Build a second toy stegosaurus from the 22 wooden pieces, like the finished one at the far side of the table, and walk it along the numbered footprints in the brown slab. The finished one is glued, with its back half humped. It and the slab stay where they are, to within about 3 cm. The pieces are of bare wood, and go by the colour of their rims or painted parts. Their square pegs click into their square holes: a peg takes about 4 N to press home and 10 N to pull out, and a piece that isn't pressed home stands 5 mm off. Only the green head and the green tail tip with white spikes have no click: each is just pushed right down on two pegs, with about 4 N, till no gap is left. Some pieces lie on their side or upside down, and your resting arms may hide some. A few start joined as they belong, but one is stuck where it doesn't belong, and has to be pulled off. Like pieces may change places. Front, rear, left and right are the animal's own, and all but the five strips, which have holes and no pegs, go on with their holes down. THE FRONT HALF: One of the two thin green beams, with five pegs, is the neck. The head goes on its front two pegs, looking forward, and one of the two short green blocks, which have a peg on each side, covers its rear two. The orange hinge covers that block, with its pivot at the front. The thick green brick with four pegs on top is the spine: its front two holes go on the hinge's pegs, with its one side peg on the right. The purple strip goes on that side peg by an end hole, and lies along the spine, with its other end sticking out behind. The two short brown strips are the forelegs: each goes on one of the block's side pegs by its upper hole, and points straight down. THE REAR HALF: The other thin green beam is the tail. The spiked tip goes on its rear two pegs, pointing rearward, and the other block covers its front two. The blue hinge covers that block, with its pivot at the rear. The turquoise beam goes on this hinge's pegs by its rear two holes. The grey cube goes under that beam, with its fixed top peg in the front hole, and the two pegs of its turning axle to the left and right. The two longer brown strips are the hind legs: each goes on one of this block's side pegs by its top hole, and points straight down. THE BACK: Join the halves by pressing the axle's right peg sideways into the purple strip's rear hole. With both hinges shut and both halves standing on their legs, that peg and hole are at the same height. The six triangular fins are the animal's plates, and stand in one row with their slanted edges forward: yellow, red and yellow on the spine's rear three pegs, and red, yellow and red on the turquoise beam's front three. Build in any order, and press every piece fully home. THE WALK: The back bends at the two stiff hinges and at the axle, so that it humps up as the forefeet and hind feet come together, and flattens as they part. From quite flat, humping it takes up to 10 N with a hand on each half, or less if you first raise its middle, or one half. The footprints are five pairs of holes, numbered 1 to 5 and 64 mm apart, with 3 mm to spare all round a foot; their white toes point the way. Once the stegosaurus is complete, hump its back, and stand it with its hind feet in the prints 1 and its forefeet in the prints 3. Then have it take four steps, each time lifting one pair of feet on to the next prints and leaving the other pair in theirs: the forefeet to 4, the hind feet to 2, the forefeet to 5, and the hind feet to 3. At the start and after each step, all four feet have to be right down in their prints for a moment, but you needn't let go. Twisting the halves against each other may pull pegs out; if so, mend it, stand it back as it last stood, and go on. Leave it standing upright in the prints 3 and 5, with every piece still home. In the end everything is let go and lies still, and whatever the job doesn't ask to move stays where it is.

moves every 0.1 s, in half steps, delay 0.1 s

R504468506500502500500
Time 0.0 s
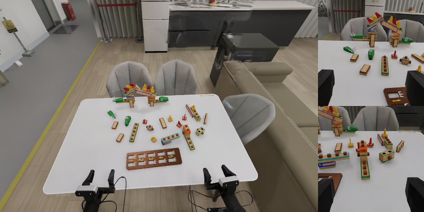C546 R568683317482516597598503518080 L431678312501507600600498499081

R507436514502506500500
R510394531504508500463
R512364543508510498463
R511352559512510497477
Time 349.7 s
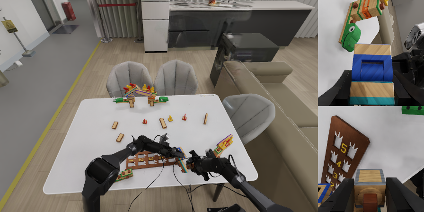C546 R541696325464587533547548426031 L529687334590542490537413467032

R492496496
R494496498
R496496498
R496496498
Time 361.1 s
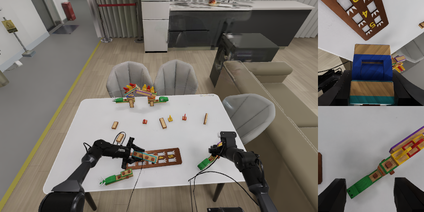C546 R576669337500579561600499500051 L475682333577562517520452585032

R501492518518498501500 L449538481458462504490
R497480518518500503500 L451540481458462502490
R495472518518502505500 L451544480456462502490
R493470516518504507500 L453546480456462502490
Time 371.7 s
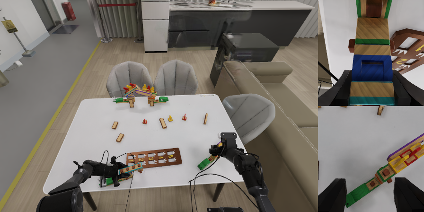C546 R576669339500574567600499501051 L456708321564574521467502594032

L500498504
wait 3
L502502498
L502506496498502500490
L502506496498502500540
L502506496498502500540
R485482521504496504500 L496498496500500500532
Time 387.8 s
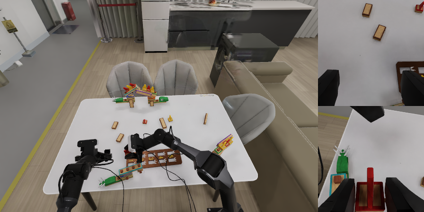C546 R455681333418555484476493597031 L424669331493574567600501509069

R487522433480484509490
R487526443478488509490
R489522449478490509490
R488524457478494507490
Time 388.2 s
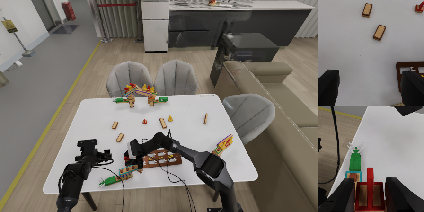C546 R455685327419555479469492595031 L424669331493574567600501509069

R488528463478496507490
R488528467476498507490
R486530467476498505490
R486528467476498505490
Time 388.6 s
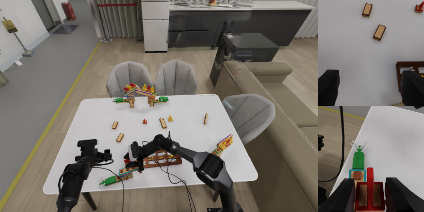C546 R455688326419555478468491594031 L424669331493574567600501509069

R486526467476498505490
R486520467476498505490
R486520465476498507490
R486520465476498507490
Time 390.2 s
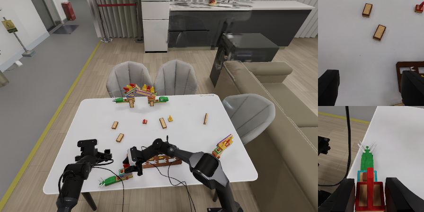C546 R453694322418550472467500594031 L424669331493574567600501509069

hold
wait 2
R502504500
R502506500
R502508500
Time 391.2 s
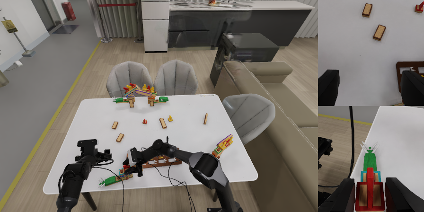C546 R454695321418550471467501594031 L424669331493574567600501509069

R500504502
R500504502
R500504504
R500510504502502498490
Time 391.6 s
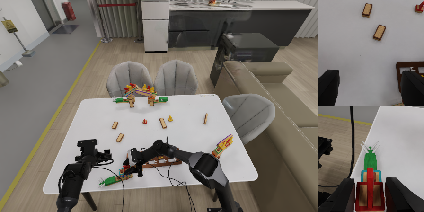C546 R454695321418550471467501594031 L424669331493574567600501509069

R500516504
R502520506502502496490
R502520506
R502520504
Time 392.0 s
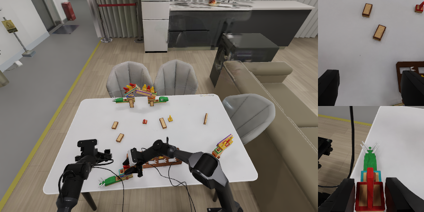C546 R453695321418549471467501594031 L424669331493574567600501509069

R502520506
R502520504
R502520504
R502520504
R502518504
R504518504
R504516504
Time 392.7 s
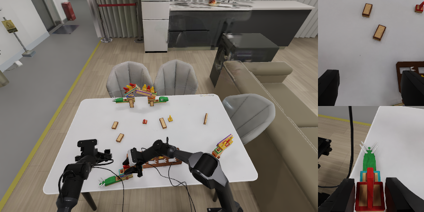C546 R453695321418549472467500595031 L424669331493574567600501509069

R504516502
R502516502
R502514504
R502514502
R502514502
R502514502
R504514504
R504514504
R502514502
R502514502
R504506504
R504496506
R504496506
R506498506
R504494502
R504490502
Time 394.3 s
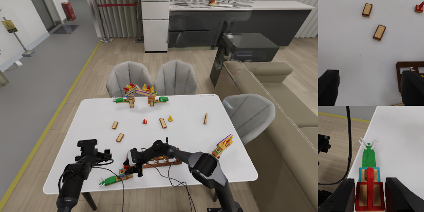C546 R454697321419551472468501595031 L424669331493574567600501509069

R504490502
R504492502
R502492502
R502494500
R502498500
R502506500
R504510502500500498490
R504508502
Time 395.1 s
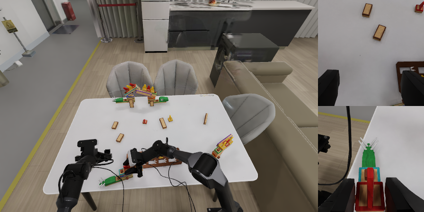C546 R453698321419551472468500595031 L424669331493574567600501509069

R504504502
R504500502
R504500502
R504502502
R504500502
R504500500
R504500500
R504500502
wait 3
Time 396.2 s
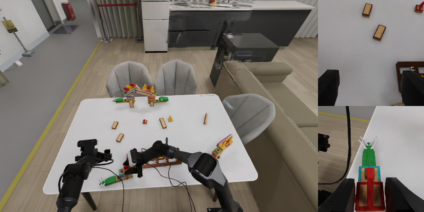C546 R453698321419551472468501595031 L424669331493574567600501509069

hold
R506518502498500496490
R508534504498502494490
R512552505499502490490
R518572507499502484490
R520578507499502484490
R520584507499504482490
R520582507499504482490
R520580507499504482490
R520580505499502482490
R520580505499502482490
R512546503499502490490
R504514500498500498490
R502500500498500500490
R500486502498500504490
R500490502
R500492500
R500492502
R500492502
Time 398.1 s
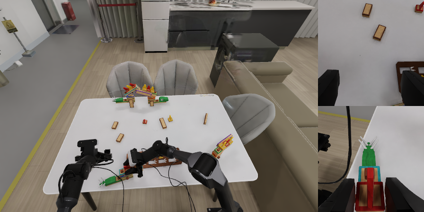C546 R454698321419551472468501595030 L424669331493574567600501509069

R500492502
R500492502
R498494500
R498494500
R498494500
R498494500
R498494500
R498496500
R498496500
R498496500
R498496500
R498496500
R498496500
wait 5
R500498500
R500502500
R500502500500500500540
R500502500500500500540
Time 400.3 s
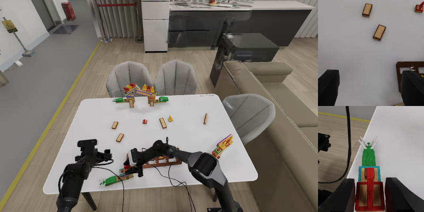C546 R454698322419551472468501595036 L424669331493574567600501509069

R506498502500500500533
R512490501500500500513
R524480503
R534470506
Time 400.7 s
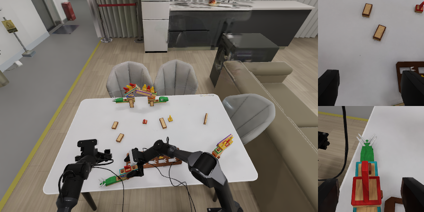C546 R456700323419552472470503595069 L424669332493574567600501509069

R545446514502498500500
R553428523502500498500
R552430537499506490483
R548436550497512486483
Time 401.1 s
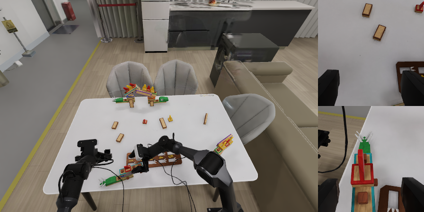C546 R464692328420554474471504596061 L424669332493574567600501509069

R537446554497516484491
R533456562497522482500
R531464570497526480500
R523472557499522484500
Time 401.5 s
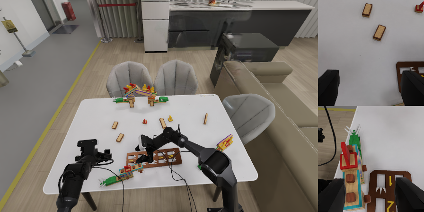C546 R470687338424562480482511598053 L424669332493574567600501509069

R523478565499526484500
R524484573501532484500
R519488565501528486500
R522494573503532488500
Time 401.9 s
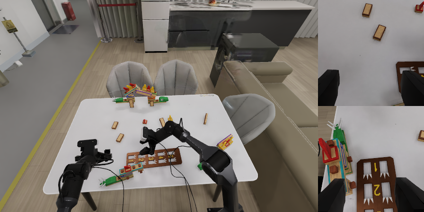C546 R475684348428569488497514599053 L424669332493574567600501509069

R524496579505536486500
R519494569504530490500
R522492575506534490500
R528492584508536490500
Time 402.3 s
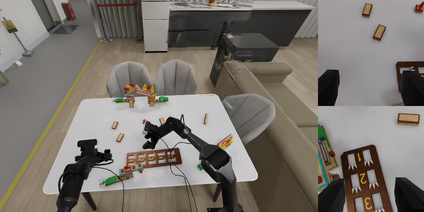C546 R480686356433575496513516598053 L424669332493574567600501509069

R522490573508532492500
R526490581510534495500
R530490590512538495500
R524486579514534497500
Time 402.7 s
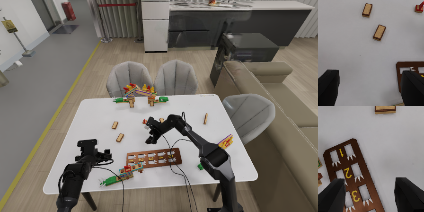C546 R485688365439579505529517594053 L424669332493574567600501509069

R528486588516536497500
R531484594518538497500
R528482586520534497500
R534482590522536499500
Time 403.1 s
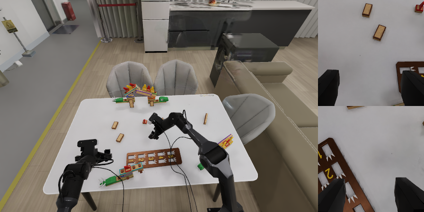C546 R491690375446583515546515587053 L424669332493574567600501509069

R537480596524538499500
R530476590524534499500
R535476594524536501500
R541476598526538501500
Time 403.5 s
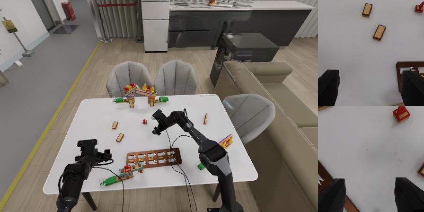C546 R497692384452584524560512579053 L424669332493574567600501509069

R536474590528534501500
R539472594530536502500
R543472598532536502500
R539468594532532504500
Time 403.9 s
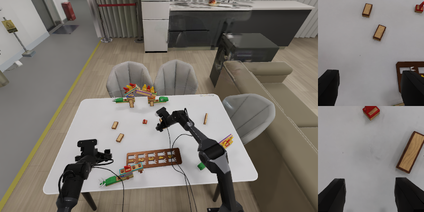C546 R504696393460585534574508567053 L424669332493574567600501509069

R543470596534532504500
R547470599536534504500
R543468596536530504500
R545472596538530504500
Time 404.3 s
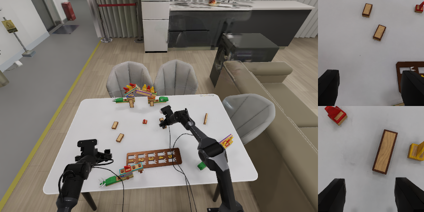C546 R512700402467584544585506552053 L424669332493574567600501509069

R545474598540528504500
R543472594540526504500
R538478590538520504500
R530476584538516504500
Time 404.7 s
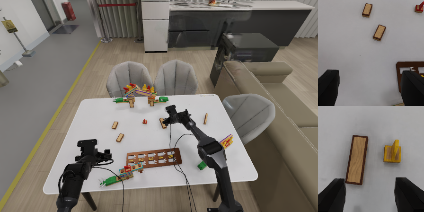C546 R519707411475582552592505538053 L424669332493574567600501509069

R520468577538512502500
R510462571538508502500
R501454564538502502500
R497448560536500502500
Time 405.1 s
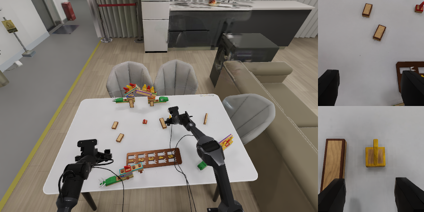C546 R523715416478581555595504531053 L424669332493574567600501509069

R497444556536498500500
R495436552536498500500
R493434550536496500500
R491434550534496500500
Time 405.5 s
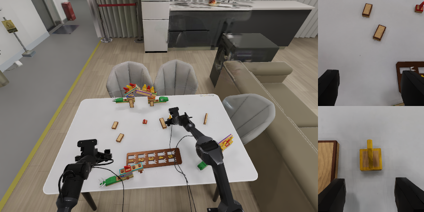C546 R524718417479580556596504529053 L424669332493574567600501509069

R489438550534496500500
R489438550534496500500
R491436550534494500500
R490430548534494500500
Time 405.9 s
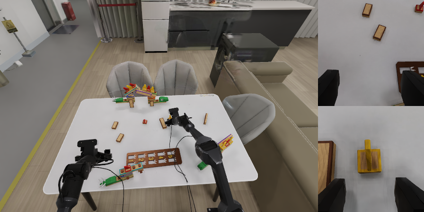C546 R524720418480580556596504529053 L424669332493574567600501509069

R490424546534494500500
R490422544534494500500
R490420544534494500500
R488422541534494500500
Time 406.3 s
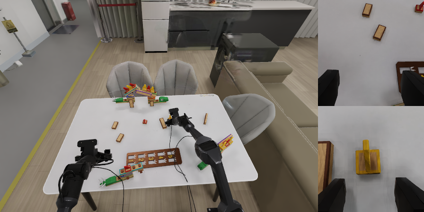C546 R524721419480580556596504528053 L424669332493574567600501509069

R490422542534494500500
R490428538530494500500
R488438529526496501500
R489452519518496503500
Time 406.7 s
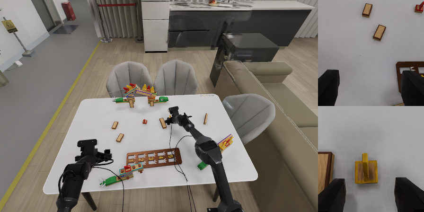C546 R524715423479574563595501530053 L424669332493574567600501509069

R491472512512498503500
R494490504
R496498500
R496502498
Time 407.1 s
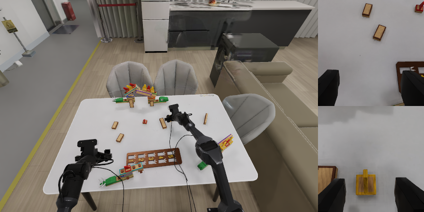C546 R523712425478571567595500531053 L424669332493574567600501509069

R498504498
R498504498
R500504498
R500504498
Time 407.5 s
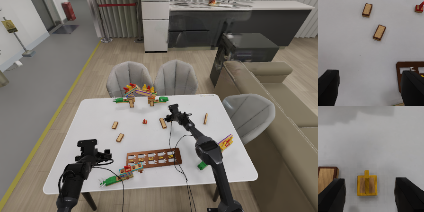C546 R523711425478570567595500531053 L424669332493574567600501509069

hold
hold
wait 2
R496518498
R494532498500498500500
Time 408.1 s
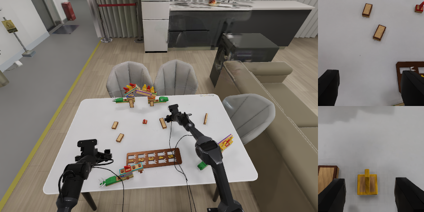C546 R523712424478571567595500532053 L424669332493574567600501509069

R492532498
R494534506
R496538510
R495540512
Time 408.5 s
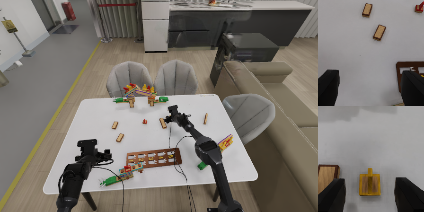C546 R522715425477570568595500532053 L424669332493574567600501509069

R495532514
R495526514
R497518510
R498520506
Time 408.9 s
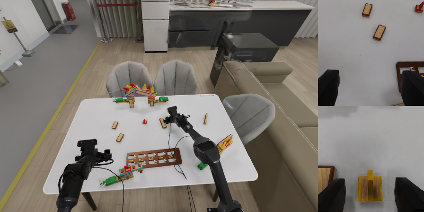C546 R521719427477570568595500532053 L424669332493574567600501509069

R498522506
R498524508
R498520506
R500516502
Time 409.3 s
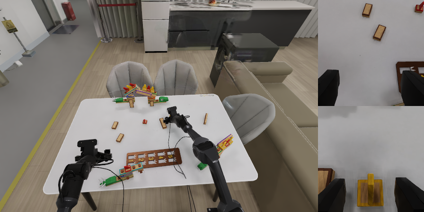C546 R521721428477570568595500532053 L424669332493574567600501509069

R500512500
R500510500
R500512500
R500512498
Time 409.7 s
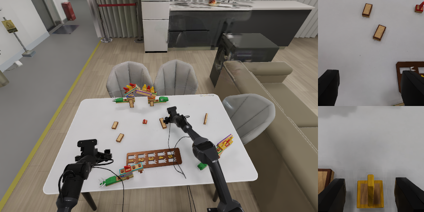C546 R521721428477570568595500532053 L424669332493574567600501509069

R500510498
R500506498
hold
hold
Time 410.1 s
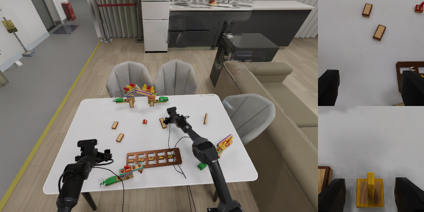C546 R521722428477571567595499532053 L424669332493574567600501509069

hold
R500500500500500500460
R500500500500500500460
R500490500500500500462 L500490496496494492500
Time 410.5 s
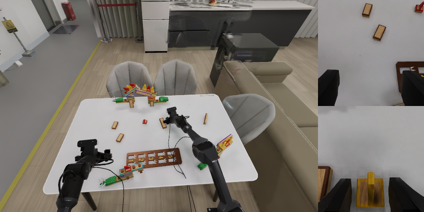C546 R521722428477571567595499532030 L424669332493574567600501509069

R500480500500500500471 L500478494491488484500
R492452492500496500471 L503488488485480473487
R483428485498494498471 L507506482482476467487
R483432487500494498490 L507516484483482475493
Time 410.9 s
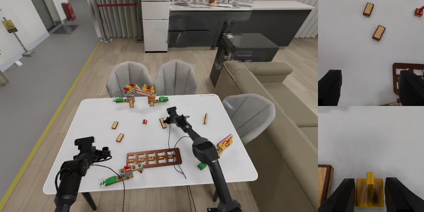C546 R520720426477573565594499534030 L424667331495577564598492517058

R471428477500488498490 L509520486485484477500
R460432464498482496490 L509522486485484477500
R452434454494478494490 L511524485483480475500
R447440445494476494490 L511528483483480473500
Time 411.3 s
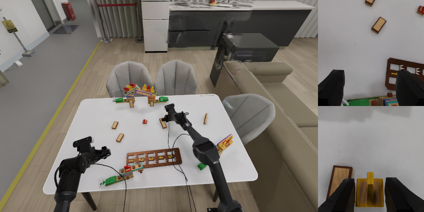C546 R515710422473574562591498541030 L425670330499582558595482527057

R443444441494474494490 L513528483483480473500
R443448439494472494490 L513530483481480473500
R445458433492470494490 L515534481479480473500
R448466429490470494490 L517536479479480471500
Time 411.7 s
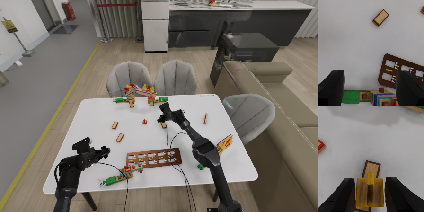C546 R505701413467577555583496555030 L426673328503585553588473539057

R449470429490470496490 L517534477481482471500
R450474425490470496490 L519536475479480471500
R450478421490468496490 L521540473477480471500
R454482426492470496490 L521540473477480471500
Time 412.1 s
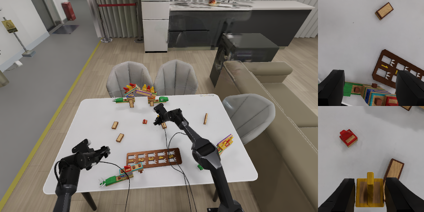C546 R497695403460579546572496569030 L427676327508587548579465551057

R454484422492468498490 L523540471477480471500
R454484420492468498490 L525540471476480469500
R458486422490468499490 L525538471477482471500
R458488418490468499490 L528536469476482469500
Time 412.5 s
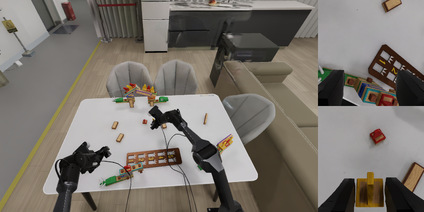C546 R489691393453580537559496581030 L428680326513589543568460562057

R458490414490466499490 L530536469476480469500
R462494418490470499490 L530534469476482469500
R462494414490468499490 L532534468476480469500
R460494410490466501490 L534534466476480467500
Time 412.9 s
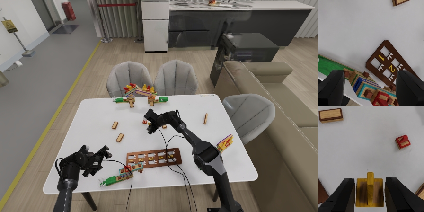C546 R483687382448581528544497590030 L430684325519590539555457572057

R466496416490468501490 L534532466476482469500
R466498412490468501490 L536530466474482467500
R467498406488466501490 L538530466474480465500
R470502410488468501490 L538526466474482467500
